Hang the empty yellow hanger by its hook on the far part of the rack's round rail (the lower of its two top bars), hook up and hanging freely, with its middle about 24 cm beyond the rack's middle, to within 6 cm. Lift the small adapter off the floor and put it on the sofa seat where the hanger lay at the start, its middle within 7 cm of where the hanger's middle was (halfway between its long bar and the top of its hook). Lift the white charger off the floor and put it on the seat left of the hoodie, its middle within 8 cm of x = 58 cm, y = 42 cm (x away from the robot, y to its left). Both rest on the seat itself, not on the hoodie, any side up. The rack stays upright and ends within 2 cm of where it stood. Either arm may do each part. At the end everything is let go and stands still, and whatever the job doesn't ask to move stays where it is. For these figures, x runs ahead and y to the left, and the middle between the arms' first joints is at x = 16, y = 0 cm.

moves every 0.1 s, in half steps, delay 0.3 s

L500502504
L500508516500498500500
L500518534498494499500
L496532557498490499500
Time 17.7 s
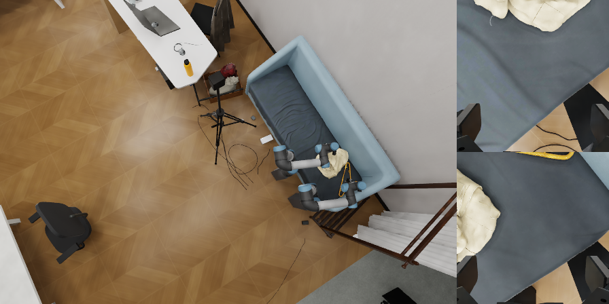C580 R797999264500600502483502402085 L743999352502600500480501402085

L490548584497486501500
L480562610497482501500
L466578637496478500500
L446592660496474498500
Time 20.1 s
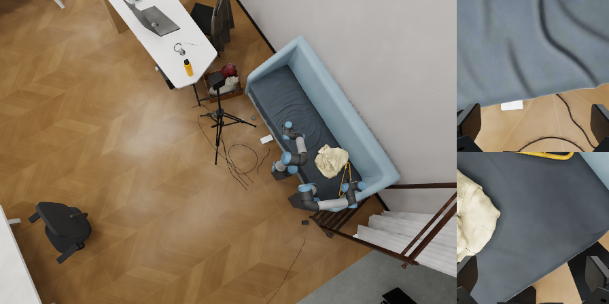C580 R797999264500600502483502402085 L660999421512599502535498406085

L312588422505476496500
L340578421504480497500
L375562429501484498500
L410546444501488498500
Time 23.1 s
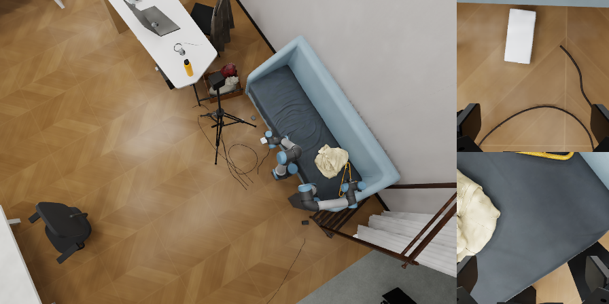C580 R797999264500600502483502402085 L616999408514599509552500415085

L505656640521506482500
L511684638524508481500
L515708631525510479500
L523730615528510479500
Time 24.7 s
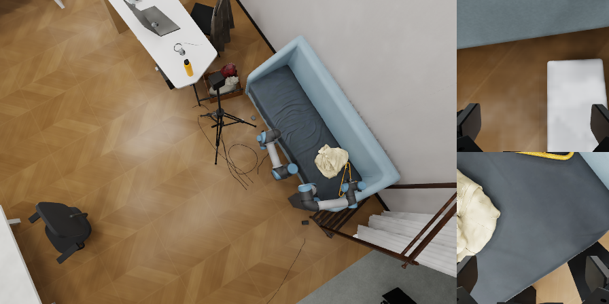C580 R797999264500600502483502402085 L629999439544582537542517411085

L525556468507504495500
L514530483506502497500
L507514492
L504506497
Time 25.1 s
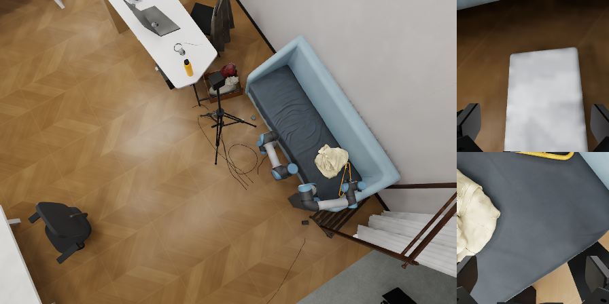C580 R797999264500600502483502402085 L635999431549577541540521411085

hold
hold
hold
hold
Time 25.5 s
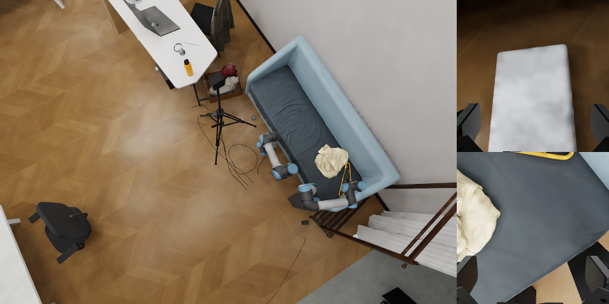C580 R797999264500600502483502402085 L636999429550576542540522411085

hold
L497508505
L497514505
L496522507
L498528508
L499530506
L497530505
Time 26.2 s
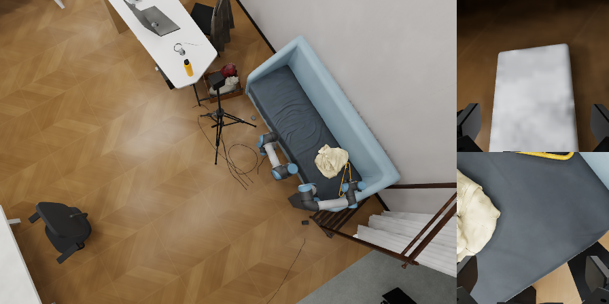C580 R797999264500600502483502402085 L636999430550575542540523411085

L498530504
L499530502
L499530502
L499530502
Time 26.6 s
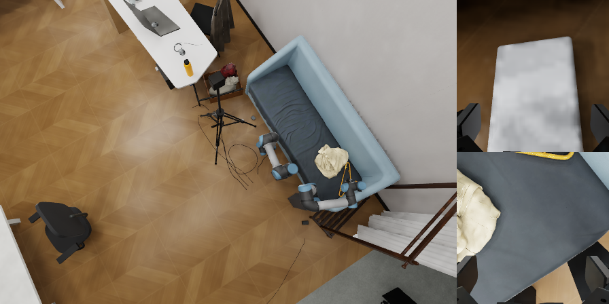C580 R797999264500600502483502402085 L636999430550575542540523411085

L497524505
L495518509498500499500
L495510513
L494506515496500498500
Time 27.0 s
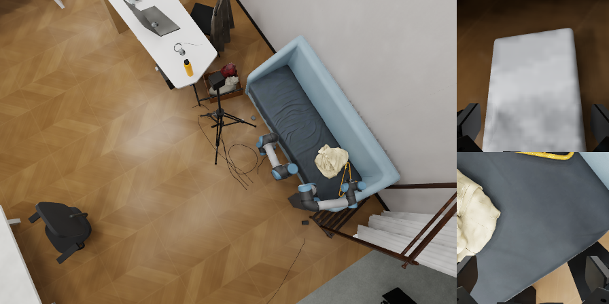C580 R797999264500600502483502402085 L636999431550575542540523411085

L494504515494500499500
L492504514492500498500
L492502514489500496500
L491500516487500495500
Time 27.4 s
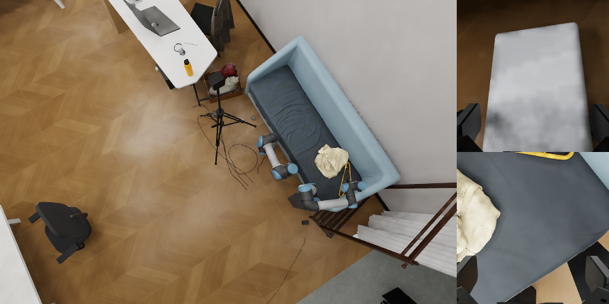C580 R797999264500600502483502402085 L635999432551575542540522411085

L493500517483500493500
L493500517483500493500
L493500517482500492500
L494500515482500492500
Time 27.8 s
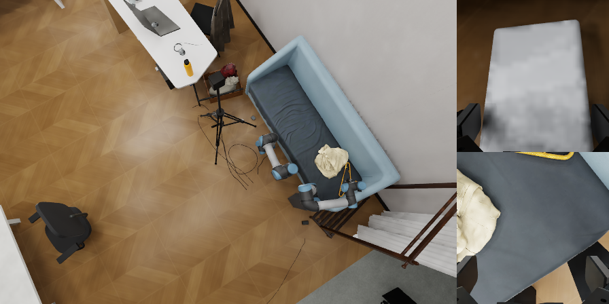C580 R797999264500600502483502402085 L635999433552576538540518410085

L493500512483500493500
L494500511485500494500
L494502511489500496500
L495502509491500495500
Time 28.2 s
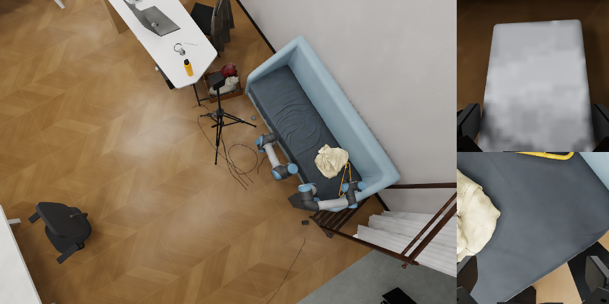C580 R797999264500600502483502402085 L634999434555577532541509409085

L495502509493500496500
L497502510493500496500
L498504508
L498504508
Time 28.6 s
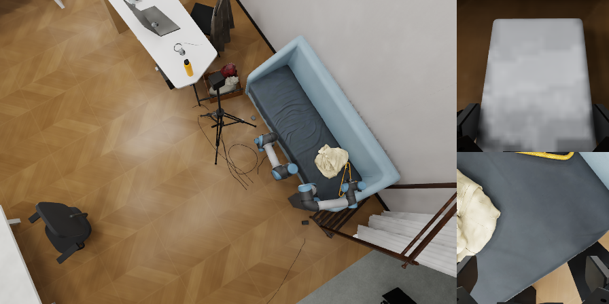C580 R797999264500600502483502402085 L634999434556578528541503409085

L497504505
L498504504
L499506502
L500506500
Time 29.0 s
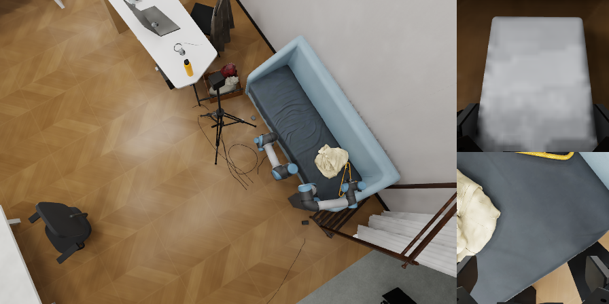C580 R797999264500600502483502402085 L634999435558577526541500409085

L500508500
L501508498
L499508497
L499508497
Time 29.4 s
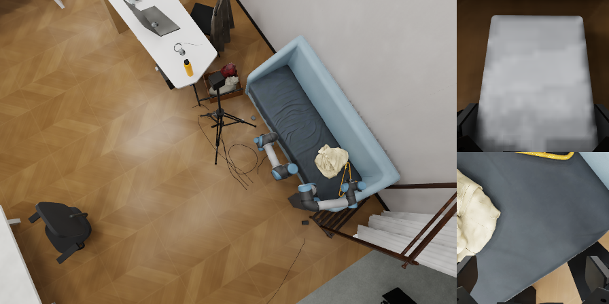C580 R797999264500600502483502402085 L634999435558577526541500409085

L501508498
L502510496
L502508496
L502506496
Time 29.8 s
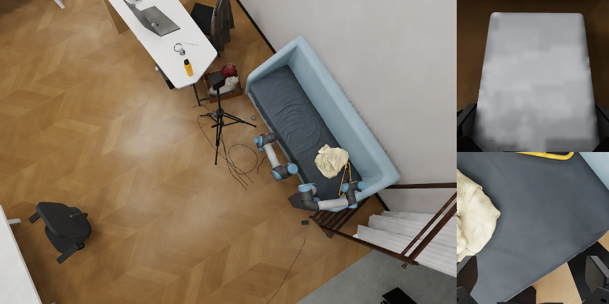C580 R797999264500600502483502402085 L634999435558577526541500409085

L501504498
hold
hold
hold
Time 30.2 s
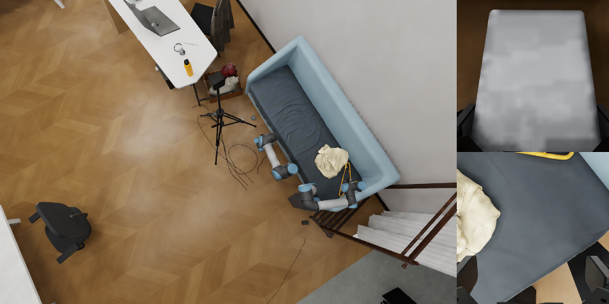C580 R797999264500600502483502402085 L634999435558577526541500409085

L501502498500500500475
L501502498500500500475
L501500498500500500475
hold
L501500498500500500476
L501500498500500500476
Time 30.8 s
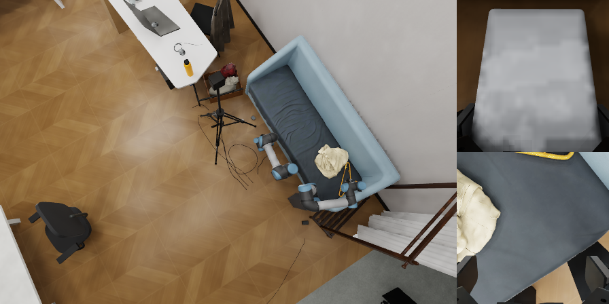C580 R797999264500600502483502402085 L634999435558577526541500409084

L501500498500500500476
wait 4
L501492498
L501486498
L486466488
L473446478
L451428469
L435414460
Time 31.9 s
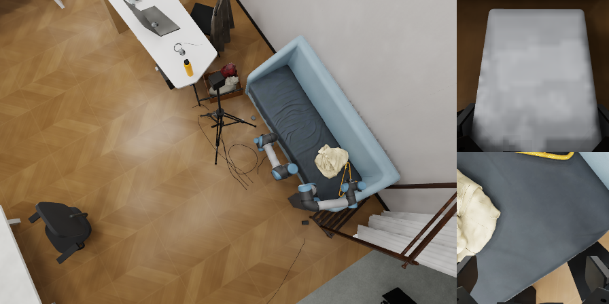C580 R797999264500600502483502402085 L634999434558577526541500409084

L437418461
L441424465
L457442479
L472458489
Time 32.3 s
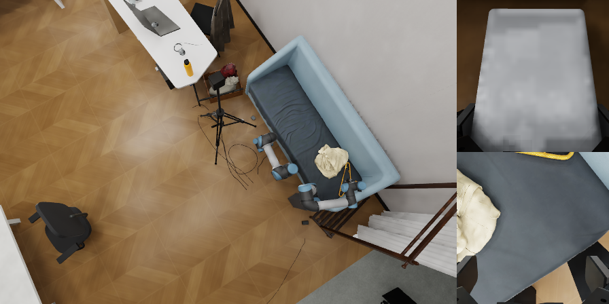C580 R797999264500600502483502402085 L630999430558578525541499409084

L482472499
L489480503
L492484507
L493486508
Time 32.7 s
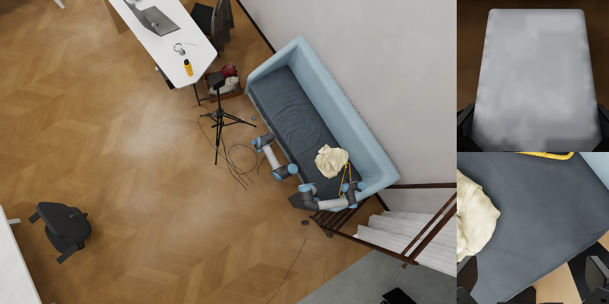C580 R797999264500600502483502402085 L625999426558578525541499409084

L495488509
L495488509
L495488509
L484472507
L471454507504502502490
L464424494
L461400483504504502490
L470370476504506502490
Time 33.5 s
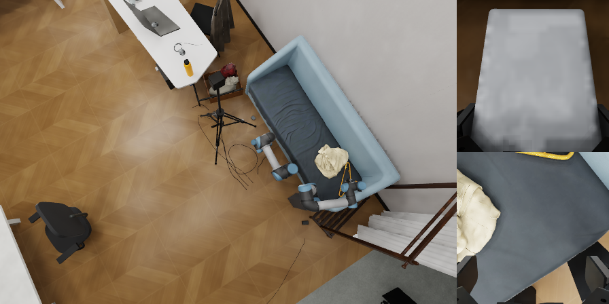C580 R797999264500600502483502402085 L624999425558578526541499409084

L479348475502508501490
L490330476503510499490
L501318478503512499490
L502358483502510501490
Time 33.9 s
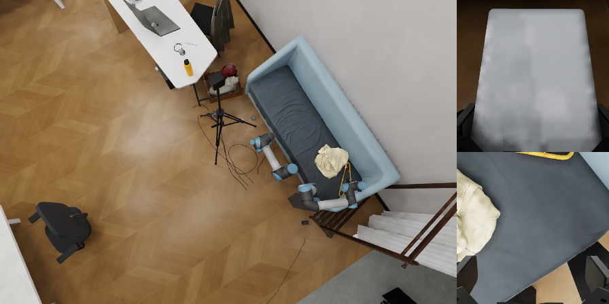C580 R797999264500600502483502402085 L620999423558578525540500408084

L506354485502510501490
L509348484502510501490
L510334482500512500490
L512320482500512500490
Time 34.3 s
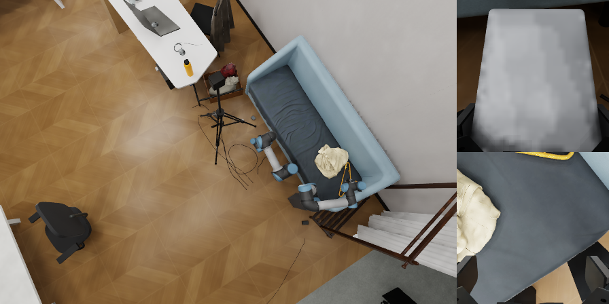C580 R797999264500600502483502402085 L619999420559578523536501407084

L509358487500510500490
L510354485502510501490
L513350484502510501490
L514334483502512501490
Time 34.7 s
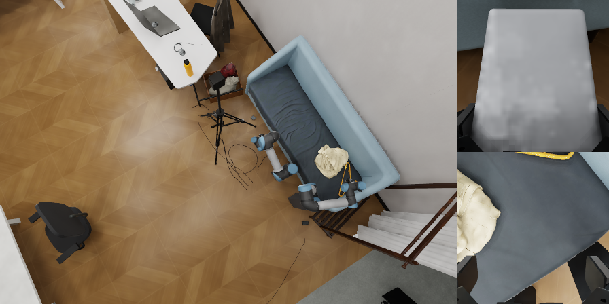C580 R797999264500600502483502402085 L620999418560578520532501405084

L515320481502514501490
L512358486500510500490
L518358485500512500490
L522356485500512500490
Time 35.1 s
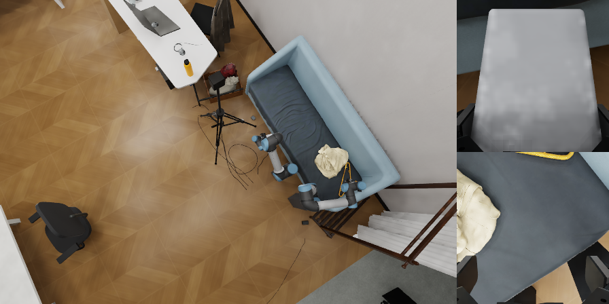C580 R797999264500600502483502402085 L621999416560578518528501404084

L535350485502514501490
L549342486503516499490
L567344486503518499490
L583348486502518501490
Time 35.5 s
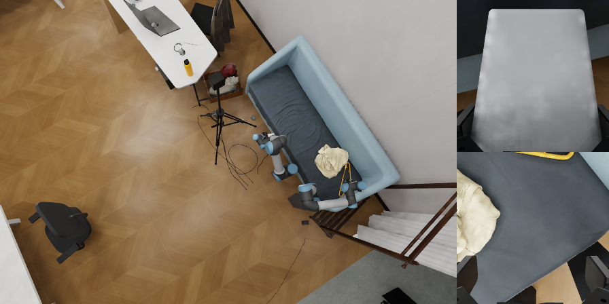C580 R797999264500600502483502402085 L623999414561578515523500403084

L601356487500520500490
L616364488500522500490
L631374490500522500490
L604406493500518500490
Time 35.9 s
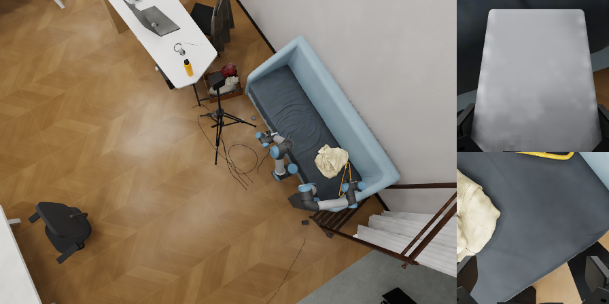C580 R797999264500600502483502402085 L630999412562578511516501401084

L613412494500518500490
L621414496502520501490
L637406495503522499490
L649400495503524499490
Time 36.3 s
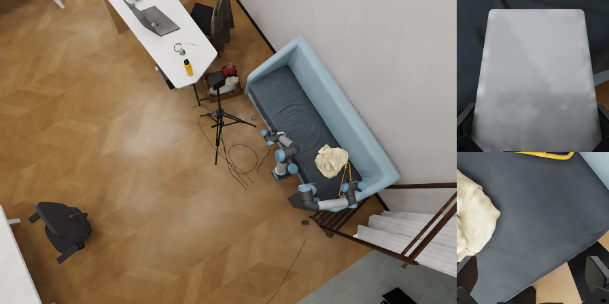C580 R797999264500600502483502402085 L644999411563578505508500400084

L619420495501518498490
L622418494501518498490
L587442495500512500490
L561458497500508500490
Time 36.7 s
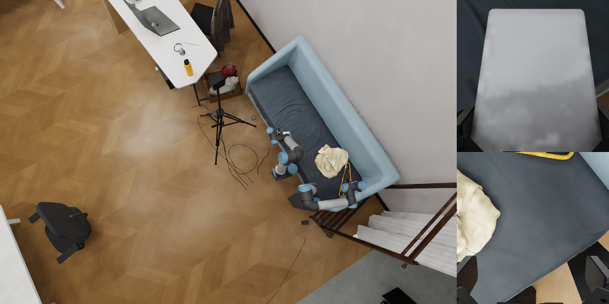C580 R797999264500600502483502402085 L659999411563578500499501400084

L538474498
L521484500
L512492500
L507494499
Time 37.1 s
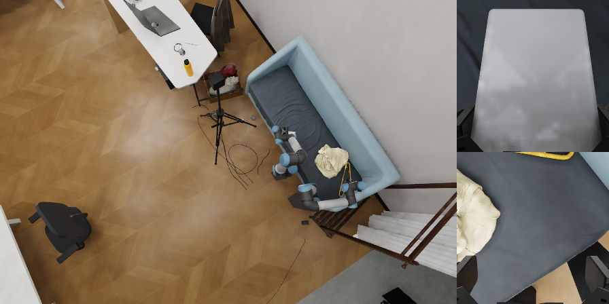C580 R797999264500600502483502402085 L670999410563578497494501400084

L504496500
L504496500
L504496500
L515502506501504498490
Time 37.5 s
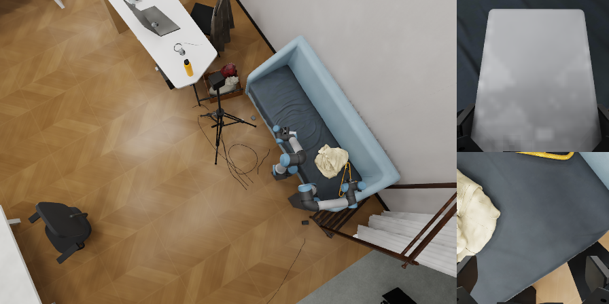C580 R797999264500600502483502402085 L671999410563578496493501400084

L549518518500508500490
L601542533500516500490
L661568543502522501490
L718592540502530501490
L687578530500524500490
L714590510500528500490
L728596488499530497490
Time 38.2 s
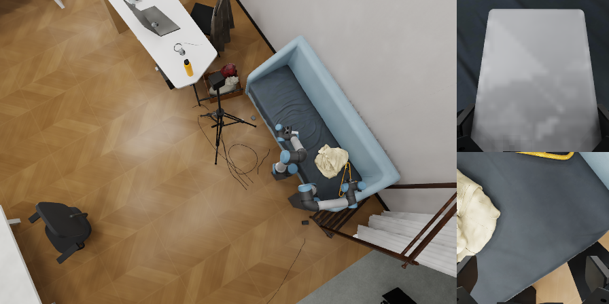C580 R797999264500600502483502402085 L681999413562578493488500401084

L739600467499530497490
L689578467499524497490
L667570457499522497490
L627552460499516497490
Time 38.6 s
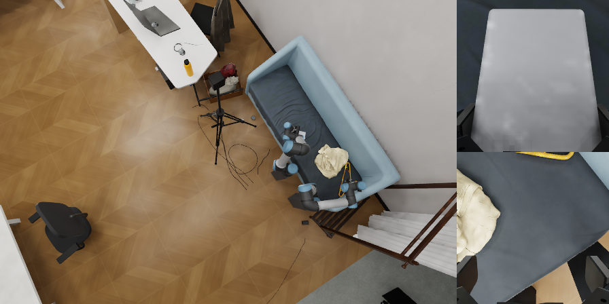C580 R797999264500600502483502402085 L707999416561578485476500403084

L587536470498512499490
L554522480500508500490
L530510487
L517504494
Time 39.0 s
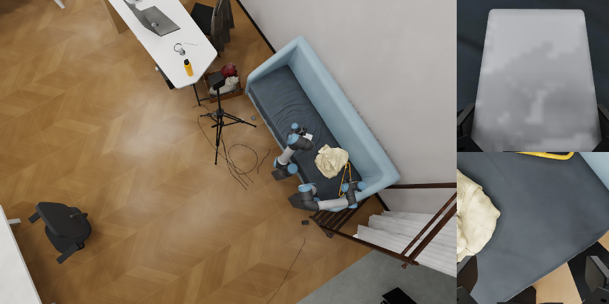C580 R797999264500600502483502402085 L728999412560578480467500406084

L509502496
L505500498
L504500500
hold
